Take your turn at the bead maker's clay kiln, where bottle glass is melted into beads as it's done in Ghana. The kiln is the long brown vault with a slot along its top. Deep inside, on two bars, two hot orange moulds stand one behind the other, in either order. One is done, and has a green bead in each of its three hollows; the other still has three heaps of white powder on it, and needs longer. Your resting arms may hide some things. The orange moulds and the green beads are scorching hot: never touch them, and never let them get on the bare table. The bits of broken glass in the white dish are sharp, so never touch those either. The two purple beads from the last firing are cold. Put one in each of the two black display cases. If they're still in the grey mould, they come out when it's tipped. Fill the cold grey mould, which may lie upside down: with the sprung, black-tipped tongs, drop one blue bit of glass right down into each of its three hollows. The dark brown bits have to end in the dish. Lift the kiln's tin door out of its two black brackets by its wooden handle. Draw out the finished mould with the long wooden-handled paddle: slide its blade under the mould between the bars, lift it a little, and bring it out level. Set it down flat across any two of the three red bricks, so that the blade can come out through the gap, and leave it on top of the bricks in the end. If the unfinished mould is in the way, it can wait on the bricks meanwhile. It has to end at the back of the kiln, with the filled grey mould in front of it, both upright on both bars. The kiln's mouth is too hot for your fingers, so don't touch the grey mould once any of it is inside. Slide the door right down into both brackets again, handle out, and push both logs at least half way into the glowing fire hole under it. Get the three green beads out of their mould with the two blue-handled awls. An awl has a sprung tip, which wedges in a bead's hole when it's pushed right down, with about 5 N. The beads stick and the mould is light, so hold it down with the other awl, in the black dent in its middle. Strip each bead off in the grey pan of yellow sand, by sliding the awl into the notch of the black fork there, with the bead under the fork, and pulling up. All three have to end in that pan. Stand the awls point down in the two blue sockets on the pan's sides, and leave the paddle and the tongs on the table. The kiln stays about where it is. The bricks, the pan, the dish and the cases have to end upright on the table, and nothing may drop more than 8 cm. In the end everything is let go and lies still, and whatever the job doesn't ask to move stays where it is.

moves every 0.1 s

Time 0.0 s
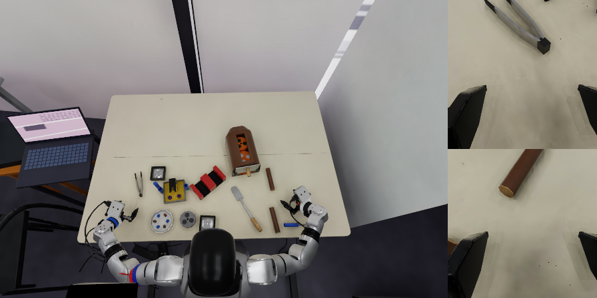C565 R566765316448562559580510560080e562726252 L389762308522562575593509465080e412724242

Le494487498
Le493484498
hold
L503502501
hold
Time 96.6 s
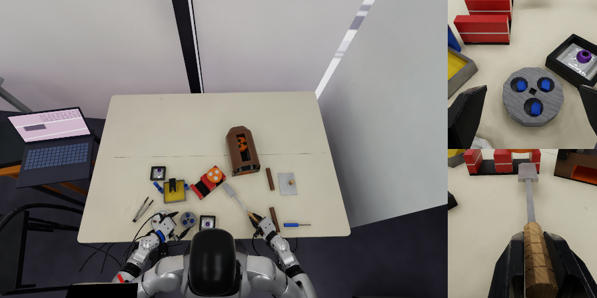C565 R525758294440532574578501563017e560721220 L453757290566545560567500426080e412713224

R533481501501513501490
R532480505501515500490
R528482509501515500490
R523485511500516500490
R515491511500514500490
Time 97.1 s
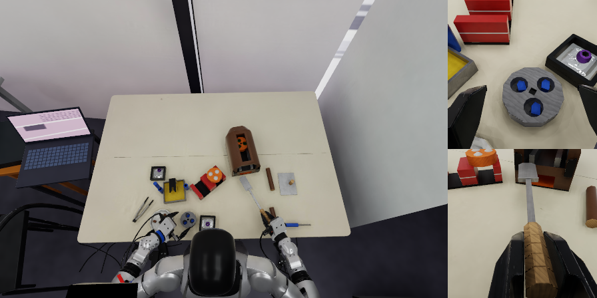C565 R536751296457530585589500545017e561715216 L453757290566545560567500426080e412713224

R508496508499512500490
R504499504499507500490
R502501501499504500490
R502502499
R502502499
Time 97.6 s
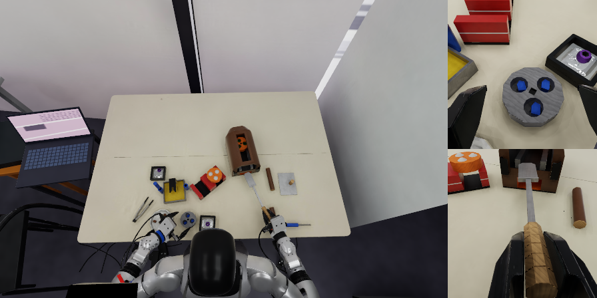C565 R537750298463530588592499538017e560715216 L453757290566545560567500426080e412713224

R501502499
R502502499
R501501499
hold
hold
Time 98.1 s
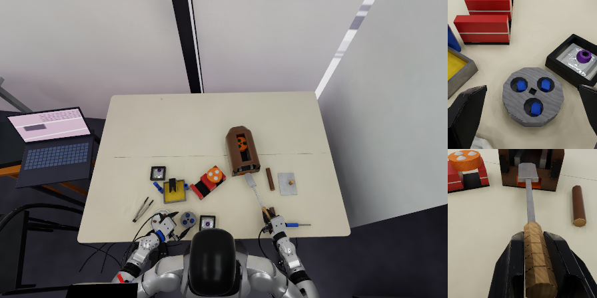C565 R538751297464531588593500538017e560715216 L453757290566545560567500426080e412713224

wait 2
R500502503
R500504505
R500506506
R500507506499501500490
R500506505
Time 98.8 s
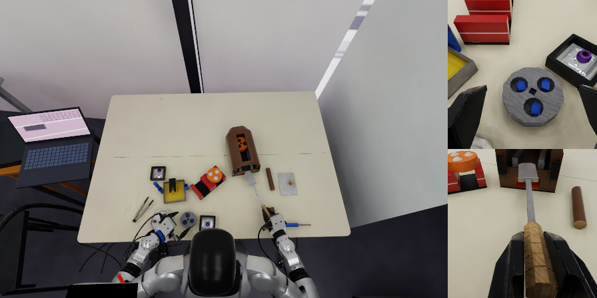C565 R537751300464530588593500537017e561717218 L453757290566545560567500426080e412713224

R498505504499502500490
R497504505499503500490
R495502506
R494501506500502499490
R495502503
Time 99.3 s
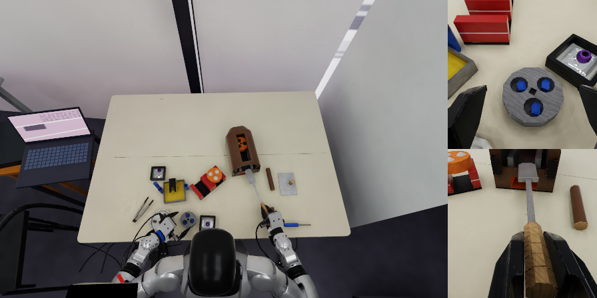C565 R537753302468531590594501533017e561719220 L453757290566545560567500426080e412713224

R494501503500501500490
R493501503500501500490
R492501504
R491501504500501499490
R493501504501501499490
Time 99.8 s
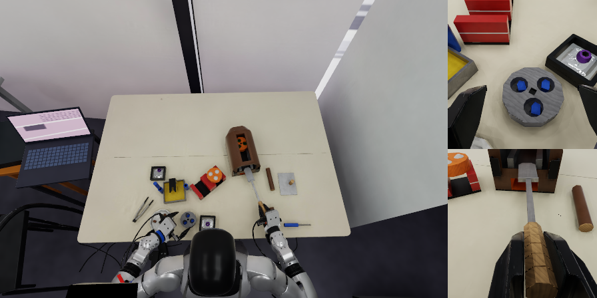C565 R534753304471531590595502530017e560722221 L453757290566545560567500426080e412713224

R495500502
R497500500
R498500500
R498500500
hold
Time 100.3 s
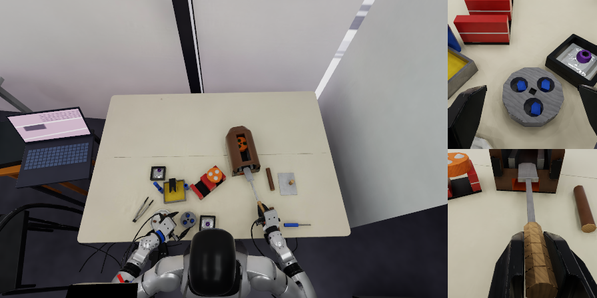C565 R533753304471531591595501530017e560723221 L453757290566545560567500426080e412713224

hold
hold
hold
hold
R496500505499503499490
R493501510499506499490
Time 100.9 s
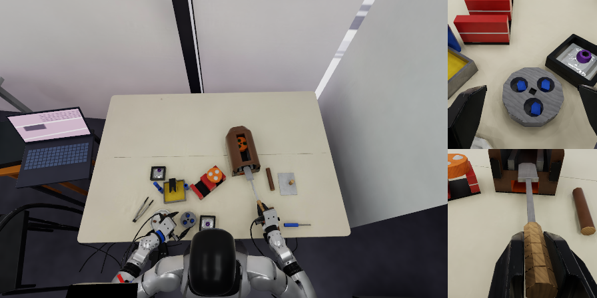C565 R533753306473530591596500528017e560724223 L453757290566545560567500426080e412713224

R489502513498507499490
R488504512498506500490
R488504513498505500490
R488504514498504500490
R489503517498503500490
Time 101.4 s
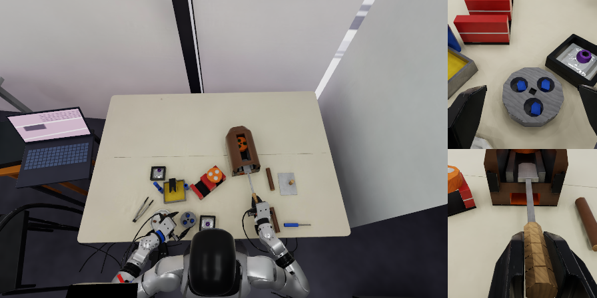C565 R528752314481529594598499520017e557731231 L453757290566545560567500426080e412713224

R490504518497502500490
R493505519497501500490
R493504520
R494504523
R494503524
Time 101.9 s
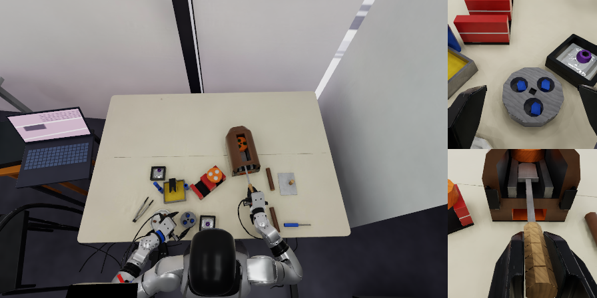C565 R524751324482530594598500519017e555736242 L453757290566545560567500426080e412713224

R495504525
R496503526
R496503525
R496502523
R497502514
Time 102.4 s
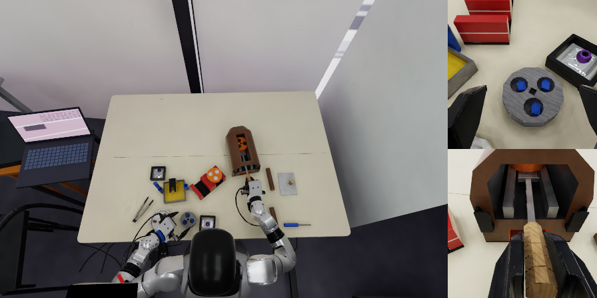C565 R523752335483531593598499519017e552738252 L453757290566545560567500426080e412713224

R498500512
R497498512
R497496511
R498498505
R499499502
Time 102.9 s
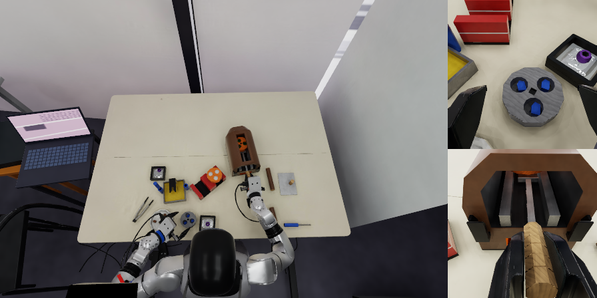C565 R523752338483532593598499518017e550737256 L453757290566545560567500426080e412713224

R498493501
R498489501
R498483502
R500479503502500501490
R500485502
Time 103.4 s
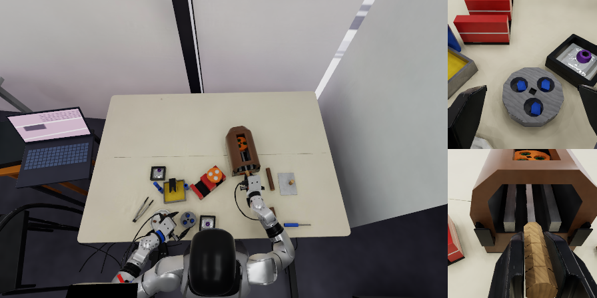C565 R522749338482533593598500519017e551737257 L453757290566545560567500426080e412713224

R500490502
R500491503
R500492503
R500492503
R500492503
R500493502
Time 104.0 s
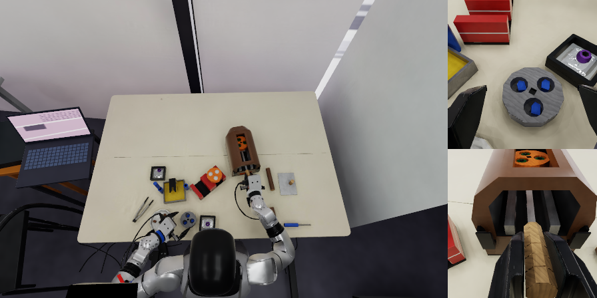C565 R522748338482532593598500519017e551736257 L453757290566545560567500426080e412713224

R500495502
R500498501
hold
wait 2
R503502494501501500490
R504504488
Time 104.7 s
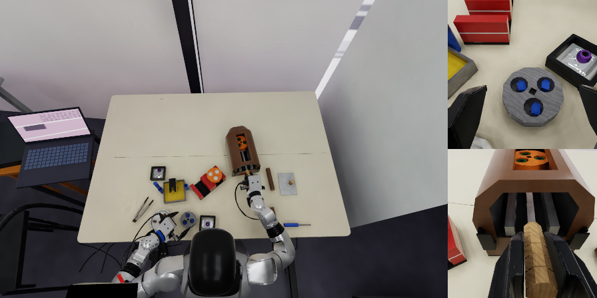C565 R522748337482532593598501519017e551736256 L453757290566545560567500426080e412713224

R505502482
R506498480
R505497479
R504497479
R502496486
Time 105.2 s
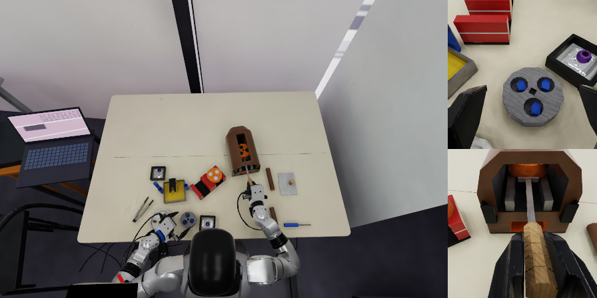C565 R524749329482532593598501519017e554736248 L453757290566545560567500426080e412713224

R502496488
R503497488
R503499486501500501490
R502498491
R501498493
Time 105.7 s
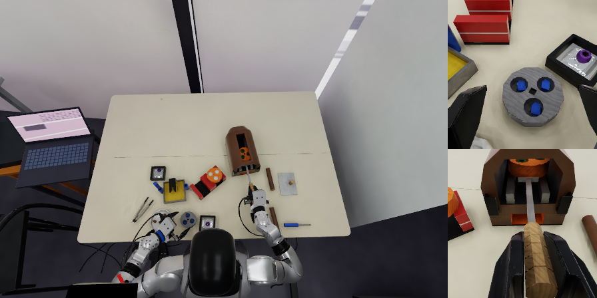C565 R525748323482531593598502518017e556735242 L453757290566545560567500426080e412713224

R502499493
R502501491
R502501491
R501500492
R501500494
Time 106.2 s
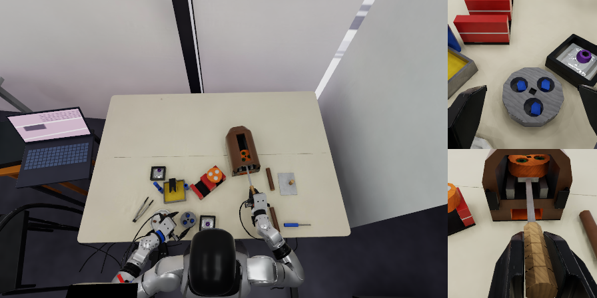C565 R526749320482530594598502518017e556735239 L453757290566545560567500426080e412713224

R500500496
R500500498
hold
R501501498
R501501498
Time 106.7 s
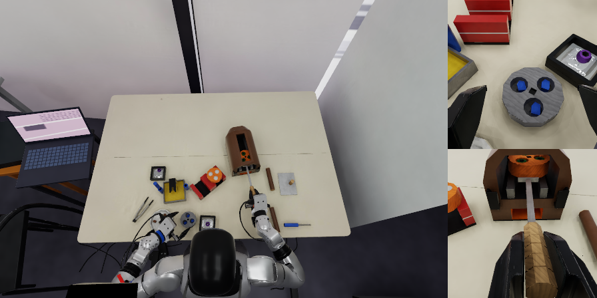C565 R526749319482530594598502518017e556735238 L453757290566545560567500426080e412713224

hold
hold
hold
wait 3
R499497494499500499490
R499495488498499498490
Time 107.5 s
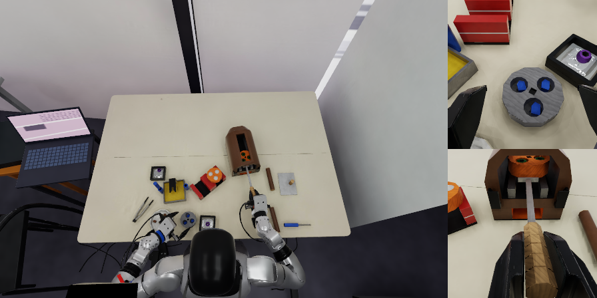C565 R526748319482530594598501519017e557734237 L453757290566545560567500426080e412713224

R500496482
R502498480499499501490
R503497481
R504495483502498501490
R505494485503496500490
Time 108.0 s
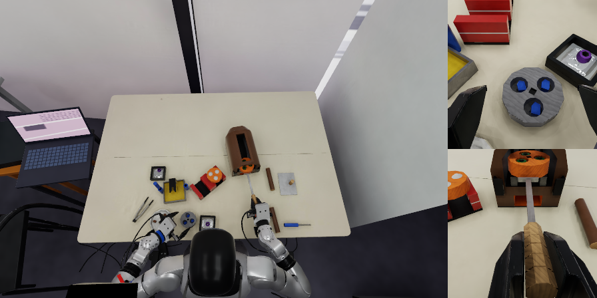C565 R527748310481532593598501520017e558730229 L453757290566545560567500426080e412713224

R506496486502496500490e508480483
R507496488502496501490e508479486
R507496489502496501490
R508497490501496501490
R509498491501496500490
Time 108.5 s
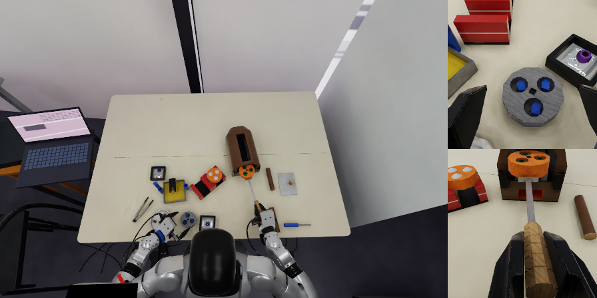C565 R530747303474531591596501528017e561720221 L453757290566545560567500426080e412713224

R510498492501496500490
R511499492501496500490
R510499491500495500490
R510499490500495500490
R505499486500495499490
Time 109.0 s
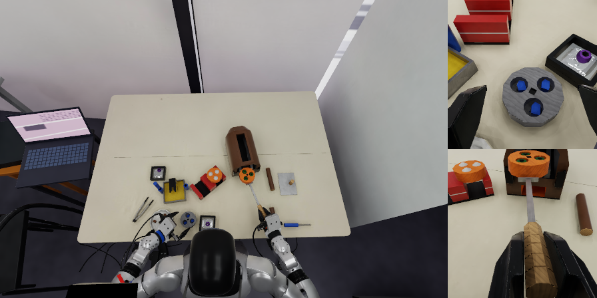C565 R533746298466531589593500536017e561714216 L453757290566545560567500426080e412713224

R499498482501495499490
R488498479501493499490e498484491
R479497479501491500490e499485494
R472500481500488501490
R471503484499488501490
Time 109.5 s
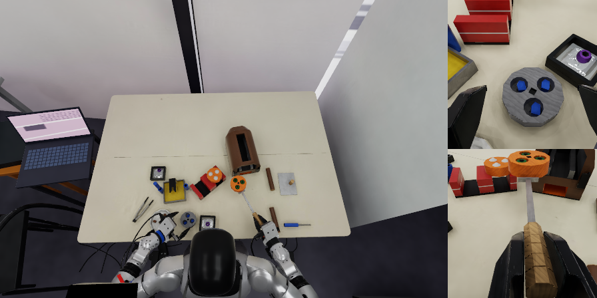C565 R525745290455530584588498548017e560709213 L453757290566545560567500426080e412713224

R471508488498487500490
R472511490498488500490
R473514491497491500490
R475515491496493500490e503512511
R483512493496497501490e503506509
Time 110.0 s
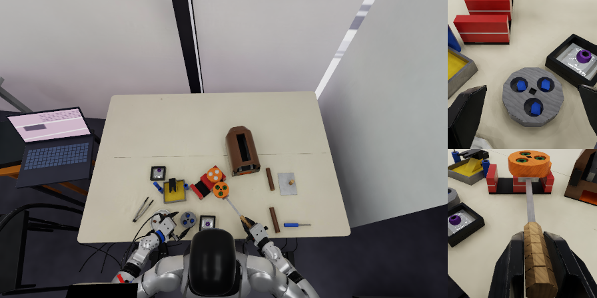C565 R513748288441530575578496563017e561714217 L453757290566545560567500426080e412713224

R486511494496498501490
R487511495496499501490
R486510495497499500490
R491508495497500500490
R492507495497499501490
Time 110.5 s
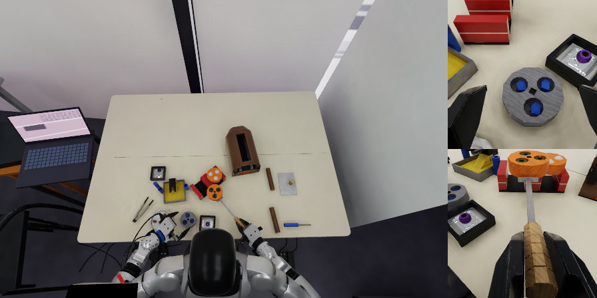C565 R508750287439531573576497565017e561717220 L453757290566545560567500426080e412713224

R492506497497499502490
R491506497497500502490
R491507496497500501490
R491507496497500501490e500505504
R491505496497499501490e500504505
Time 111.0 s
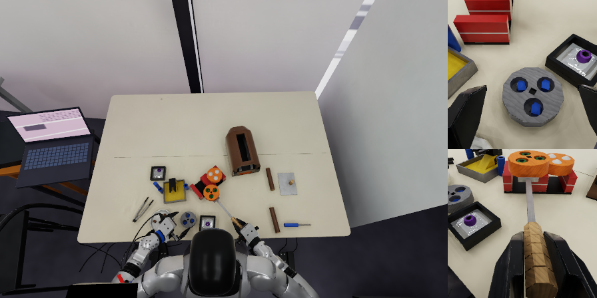C565 R504751287437530572575497566017e561720221 L453757290566545560567500426080e412713224

R494505495497499501490
R497504496497500501490
R498503497
R499503497
R499503497
R499502498
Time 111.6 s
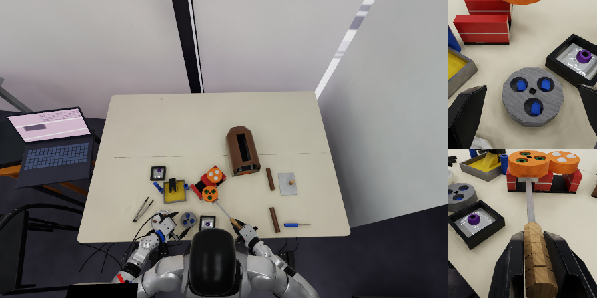C565 R504752287437531571574498567017e561721222 L453757290566545560567500426080e412713224

R499502498
R499501499
R500501499
hold
hold
